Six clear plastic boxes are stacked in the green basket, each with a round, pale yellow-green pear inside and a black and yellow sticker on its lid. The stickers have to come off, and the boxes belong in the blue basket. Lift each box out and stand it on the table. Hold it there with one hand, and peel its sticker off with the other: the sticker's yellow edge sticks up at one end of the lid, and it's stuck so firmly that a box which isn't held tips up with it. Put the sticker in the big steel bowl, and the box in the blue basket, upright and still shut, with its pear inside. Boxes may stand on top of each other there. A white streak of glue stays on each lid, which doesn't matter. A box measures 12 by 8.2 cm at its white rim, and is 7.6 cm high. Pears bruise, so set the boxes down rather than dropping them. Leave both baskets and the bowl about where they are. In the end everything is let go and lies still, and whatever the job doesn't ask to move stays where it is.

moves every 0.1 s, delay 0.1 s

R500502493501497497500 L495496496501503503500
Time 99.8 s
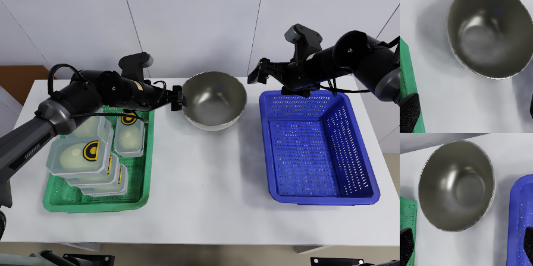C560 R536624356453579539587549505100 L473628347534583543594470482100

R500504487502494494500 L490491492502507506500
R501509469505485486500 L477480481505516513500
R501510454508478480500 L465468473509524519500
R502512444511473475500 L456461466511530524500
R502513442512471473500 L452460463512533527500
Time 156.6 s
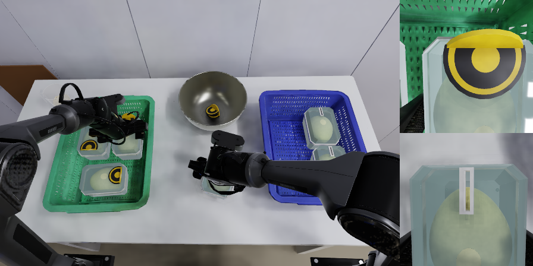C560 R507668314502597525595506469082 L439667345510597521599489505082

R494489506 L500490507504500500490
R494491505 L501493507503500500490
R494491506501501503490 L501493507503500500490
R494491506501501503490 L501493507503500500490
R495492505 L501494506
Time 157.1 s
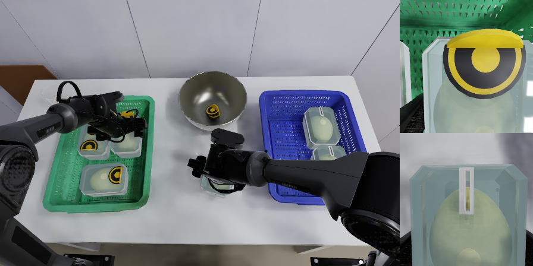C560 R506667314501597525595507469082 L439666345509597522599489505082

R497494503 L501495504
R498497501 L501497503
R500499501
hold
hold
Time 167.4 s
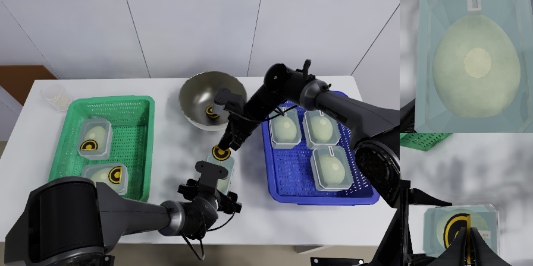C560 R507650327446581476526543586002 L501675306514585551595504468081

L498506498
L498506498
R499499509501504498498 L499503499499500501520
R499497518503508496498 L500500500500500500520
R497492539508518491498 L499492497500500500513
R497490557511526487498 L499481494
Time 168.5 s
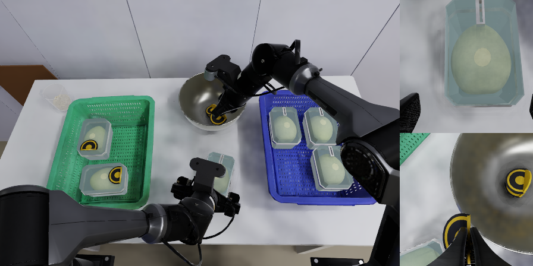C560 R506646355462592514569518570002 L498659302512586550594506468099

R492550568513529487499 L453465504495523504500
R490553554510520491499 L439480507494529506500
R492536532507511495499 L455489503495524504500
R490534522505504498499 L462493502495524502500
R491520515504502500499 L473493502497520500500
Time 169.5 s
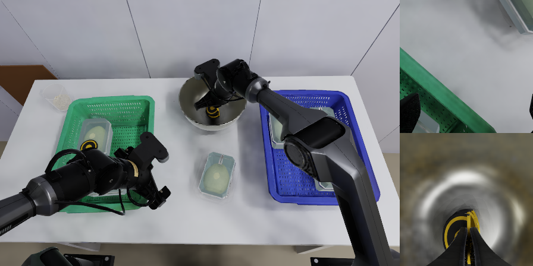C560 R504669376481593531587501550002 L463651307521594526564507424099

R494505504502499500538 L468495503499519501500
R495505504503499500528 L456495505498526503500
R496497501502500500508 L446495509498530504500
R499490497 L432497512496535505500
R503474484502502500500 L437499510495534505500
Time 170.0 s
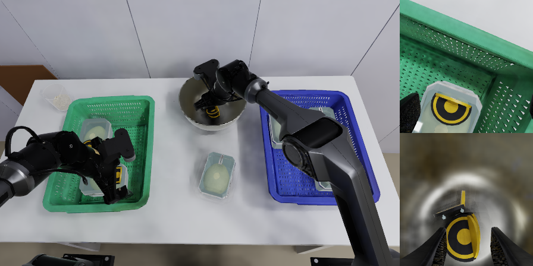C560 R504670376481593531587501550039 L442652309521597511537503407099

R506458472501504501500 L445499509496530504500
R503458455500512502540 L461499507498522503500
R500464442499519502540 L473498505500516502500
R498480431497525502540 L486498504501510501500
R496491428497528503527 L494497503501506501500
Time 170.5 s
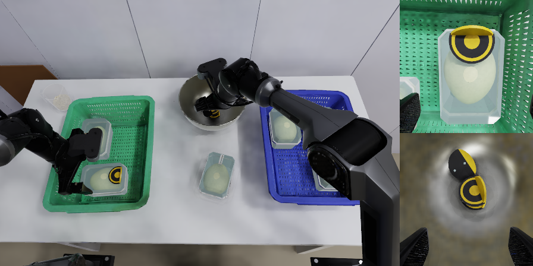C560 R506655359485594531593503536078 L423653311519598498506497400099

R496499427497529503514 L498497503502503500500
R497502427497530503500 L499496503
R497503429497530503500 L500496503
R498504429497529503500 L500496503
R500504438497526502500 L500497503
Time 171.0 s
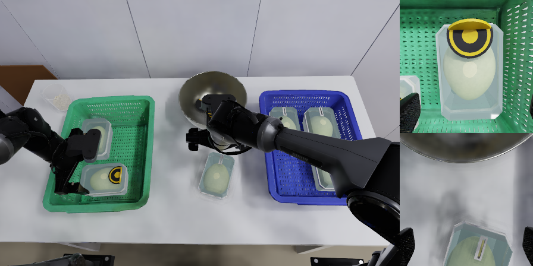C560 R504653325494596528599508492098 L422653311518598497503497400099

R501504446497522501500 L501497503
R502504463498516501500 L501498502
R502503475500510500500 L501498501
R502503487501505499500
R502502494
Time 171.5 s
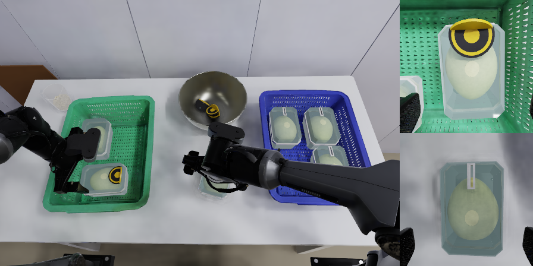C560 R504654310498597525595510470098 L422652312518598498502498400099

R502502498
R502502499
R502502499
R502502499
R502502500
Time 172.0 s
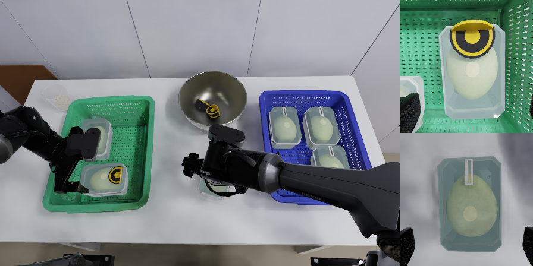C560 R504654309499597526595510470098 L422652312518598499502498400099

hold
hold
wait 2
R500507502 L502508500
R500514505 L503515500500499500500
R500530511 L506531500500497500500
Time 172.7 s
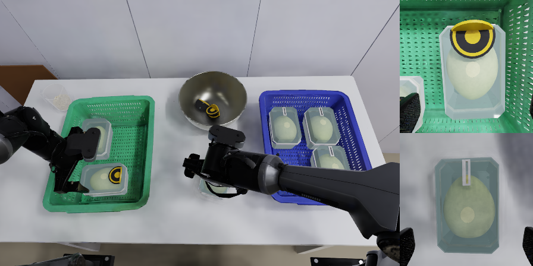C560 R505655309500596527595508470098 L423652312519598499502498400099

R498543517500499501500 L509545500499497500500
R498546518 L509548500
R497542516 L508544500
R497530511 L506532499
R497521508 L505524499
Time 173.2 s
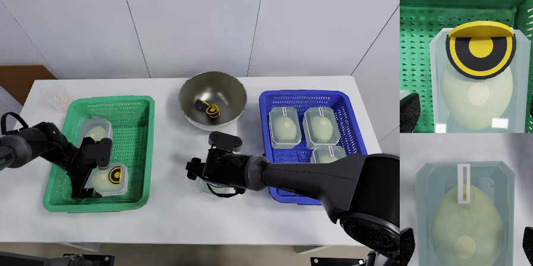C560 R505669313500596526596507471098 L425667312519598500506499400099

R498512506 L503515498
R498507504 L502510498
R499504503499500501469 L501506497499500501469
R499503502499500501469 L501504496498500500469
R499502502499501501482 L501503496499500500482
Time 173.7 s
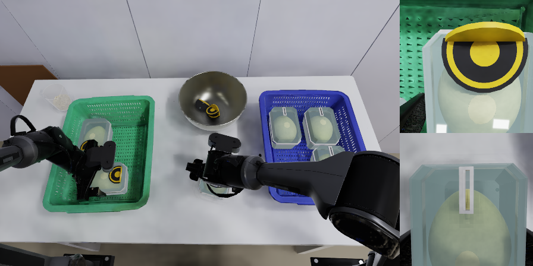C560 R505672314500596527596508472084 L426670313519598500506499400084

R499501502499501501486 L500502497499501500487
R499492502499501501486 L500493497499501501487
R498484502500501501486 L501485497499500501487
R498478502 L501480497
R497474504 L500478500
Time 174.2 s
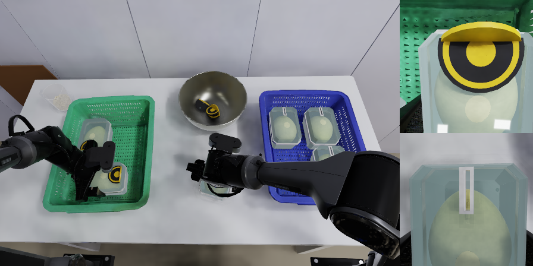C560 R506671313502597525595506471082 L426667312519598499506498400082

R494477506501500503490 L500485501
R493483506501500504490 L500492501
R493488505501500504490 L500496501
R494490505501500503490 L500497501
R494490506501500503490 L500497502
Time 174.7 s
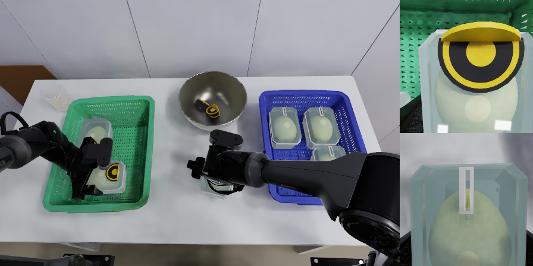C560 R506668313502597525595506471082 L426664311519598499506497400082

R494490506501500503490 L500498502
R495492505501500503490
R497495503
R498498502
hold
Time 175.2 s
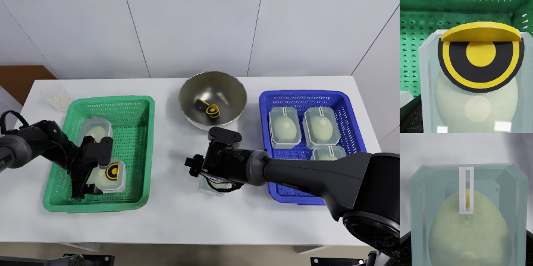C560 R504665314500597526595508471082 L426663312518598499506498400082

hold
hold
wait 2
R503495500 L503493500500499499490
R506489500 L506485500500498500490
R515474501500498500490 L514467500499494500490
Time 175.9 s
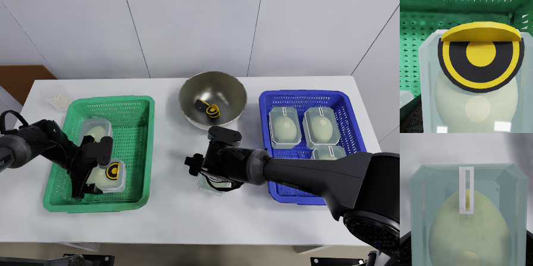C560 R504664315499597526595509471082 L427661312518598500506498400082

R523461501500497500490 L521451500499490500490
R534451501500495499490 L534443499499484499490
R541448500500494498490 L544442499499480499490
R551455500499493498490 L557455499499474499490
R557462500499492498490 L566468500499469500490
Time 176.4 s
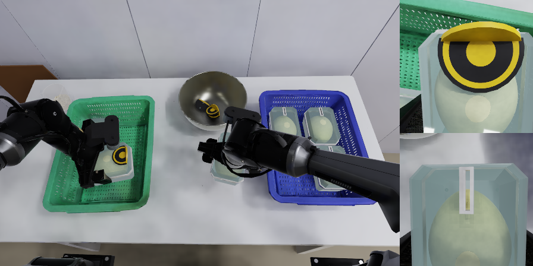C560 R514646316496596527597511476082 L439642313517598503523499403082

R565476500498490498490 L572484502499465500490
R568486500498489498490 L575493503500463500490
R568500501499488498490 L575506505500462500490
R567509501499488498490 L576515509501463499490
R555523502500489500490 L572529510502465499490
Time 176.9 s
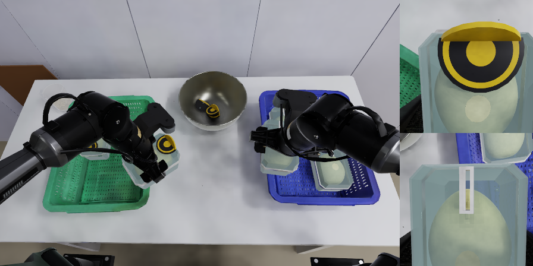C560 R542636317495597525599509488082 L468637311511599507563498423082

R542533504501491501490 L569539510503468499490
R522547504501494501490 L562550509503471499490
R509556504502496501490 L556556509503474498490
R501558504 L548555509503479498490
R498556504 L543552508503482498490
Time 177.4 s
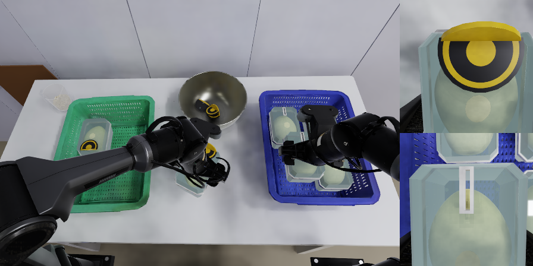C560 R557654317493597523600508497082 L495658311503599511591502458082

R498546504 L531544507503488497490
R498538503 L520538506503493497490
R499530503 L511529506503497497490
R500524502 L506524505502499498490
R500516501 L503516503
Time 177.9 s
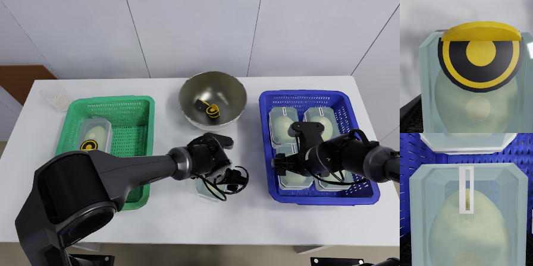C560 R556668318492597524600509499082 L503671313504599515595501469082

R500510500 L501513501
R500507499500501501514 L499512500500501501519
R500506498500501501507 L498512499500501501519
R500507498 L498511499500501501513
R501507496 L498510499
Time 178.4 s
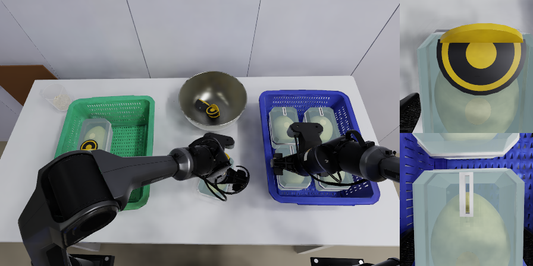C560 R556669319491596526600510499090 L503672313505599515595500469099

R501506495 L498509499
R501505495 L498506499
R501503496 L498503499
R500493498 L498500497503500499500
R500482499 L498499495507500499500
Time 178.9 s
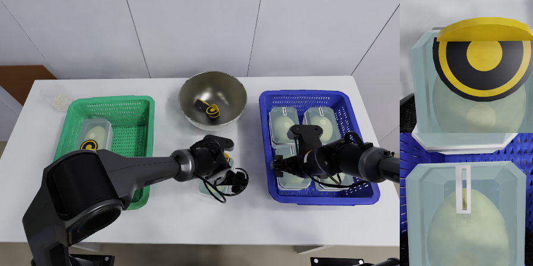C560 R556671318491596525599510498089 L503675313504599515595501468099

R495461501499496501500 L497497490515500496500
R490441505500491502500 L498492487522501494500
R477441508499481506460 L499490487524501492500
R468450507498473509460 L500490488523500492500
R458467508498465512461 L501490493517500493500
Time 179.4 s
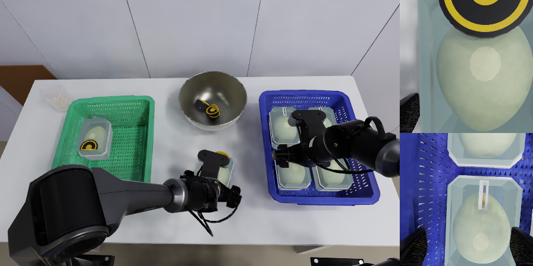C560 R552655320485596522599514508065 L500676307507592537594506467099

R452479509497459514480 L501491496512499495500
R448490511497456515492 L501492500507499497469
R447495511497455516500 L500493502504498498469
R447497510497455516500 L499493504503499499482
R447498509497455516500 L498493504502499499488
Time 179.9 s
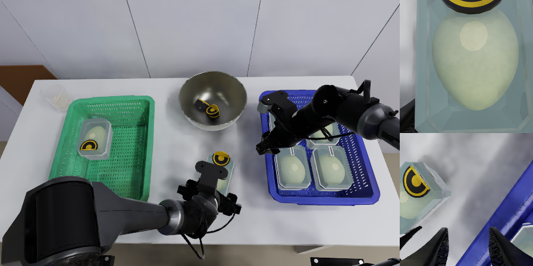C560 R533650326459591503576532556036 L501675305513587548594504467081

R453497507499460515500 L498497504502499500488
R458496504501464515500 L498501504502498500488
R470495501503473513500 L499503504
R478494499505480511500 L499505504
R487493497503488507500 L499504503
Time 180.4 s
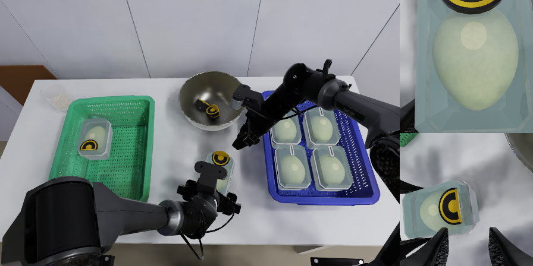C560 R518652331447582481537542583036 L501675305514586549595503468081

R492493497502493504500 L498504502
R495493496501495502500 L498504501
R495493496500496502500 L498504501
R495493496500496502500 L498504501
R496493496500497502500 L498504501
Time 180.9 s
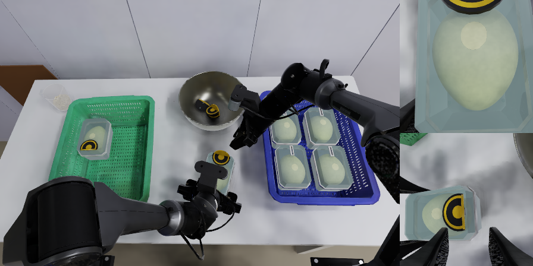C560 R516652331445581480530541586036 L501675306514586550595503468081

R497495497 L498504501
R498496498 L498504501
R499497499 L498504501
R499498500 L498503501
L498503501
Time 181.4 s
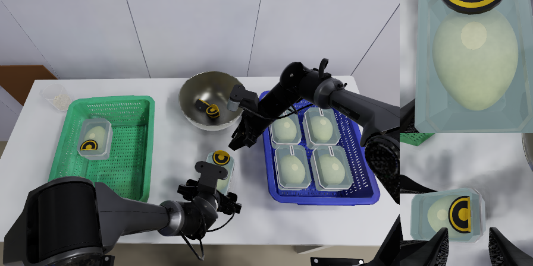C560 R515651330444580478528542586036 L501675306514586550594504467081

L498504501
R496504500499499499500 L498505501
R493509499498498498500 L498507501
R487518496495498496500 L498507500
R485528493493499494500 L499507500
R487529491494500495500 L498507499
R489527493497500496500 L498507499
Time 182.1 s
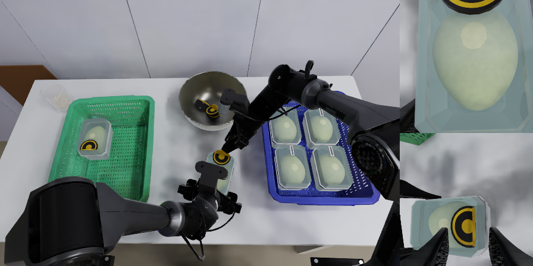C560 R509656328447580472526546585036 L501675306514585551595504468081

R493521497 L498507499
R496517499 L498507498
R499513499 L498507498
R501510500 L498507498
R501509500499502499464 L498507498
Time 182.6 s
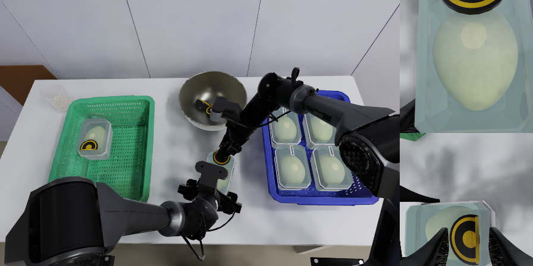C560 R507659327448581472526546585036 L501675306514585551595504468081

R501509500499502499464 L498507498
R502509500499502499479 L498507498
R502508497 L498507499
R501507497 L498507499
R501507498 L498507498
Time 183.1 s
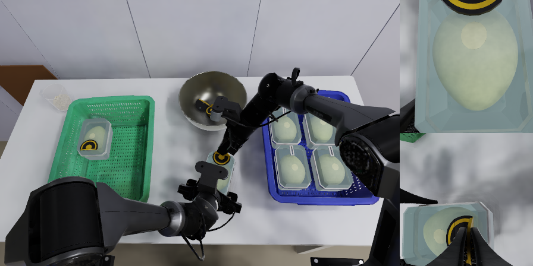C560 R507660328448581473526545585003 L501675306514585551595504468081

R501505498 L498507498
R501504498 L498507498
R502498498 L498507499
R502492498 L498507498
R502484498500500499498 L498507498
R502475499 L498507498
R501469499502499502498 L498507498
R501465499504499504498 L498507498
R502473502505499503498 L497507498
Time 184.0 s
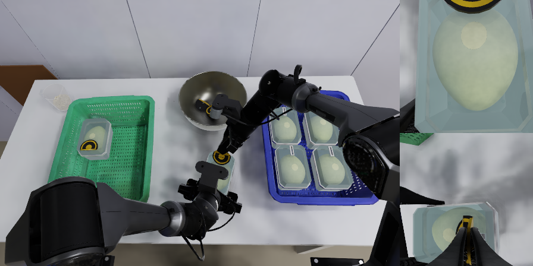C560 R507654327447581473527546585003 L502675306514585551594504467081

R502481503504500502498 L497507498
R502489502 L497507498
R502492502 L497507498
R502492502 L497507498
R502492502 L497507498
R501493501 L497507498
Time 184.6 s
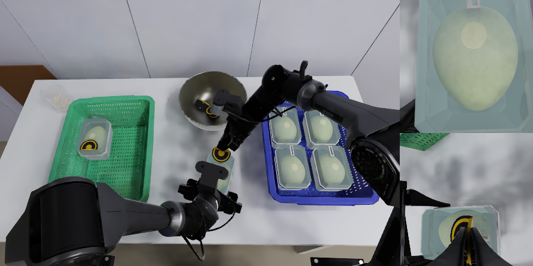C560 R507651327446581475526544586003 L502675306514585551594504467081

R501495501 L497507498
R501497502 L497507498
R501499502 L497507498
L498507498
L497507498
L497507498
L497507498
R499498509502504498498 L499503499499500500520
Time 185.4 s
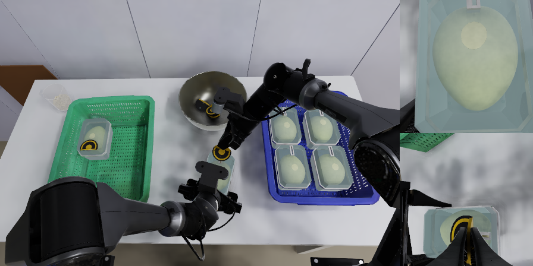C560 R507650327446580476526543586003 L502675306514585551594504467081

R499496517504508497498 L500500500500500500520
R498492538508517492498 L499491497500500500513
R496489556512526489498 L499480494
R495490562513529487498 L496460490501500500492
R495496557512527488498 L495443486501500500492
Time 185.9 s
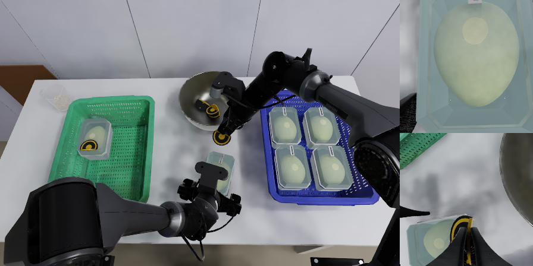C560 R507644342451587497550531581003 L501672305513585551595504468096

R495513557511527487498 L491440491500499500495
R495526562512529486498 L488443497
R493541566513530487498 L469456511497496500500
R491550566513529487498 L451467521495494501500
R489552552510519492498 L434481530494492501500
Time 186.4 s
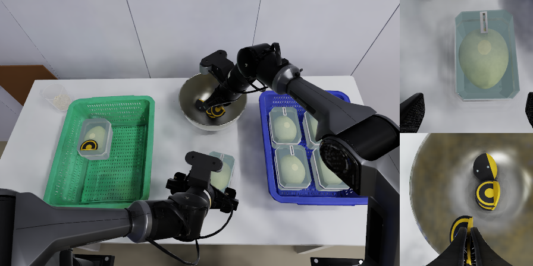C560 R506651364471593523579509561003 L495654304512586550595504470091

R488552537506511495498 L425491531493491502500
R489539522504503498498 L424495530493492501500
R489528514 L428495530493493500500
R491515509503499501538 L430495531494493499500
R492507506503499501538 L431496531494494499500
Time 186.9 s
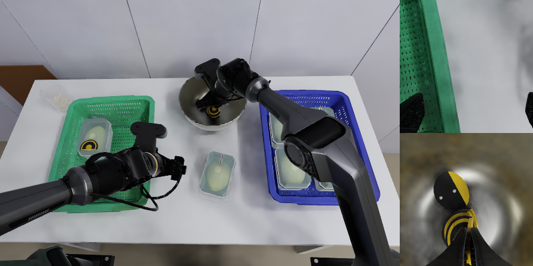C560 R504669375482594530587501550007 L463652318500591540599506485091

R494497501503499501527 L430497532494494499500
R497489498502499501508 L431496533495494500500
R500473485502502501500 L432496536496493500500
R503458473501504501500 L431499535495493500500
R502459454500512500540 L439500530495494500500
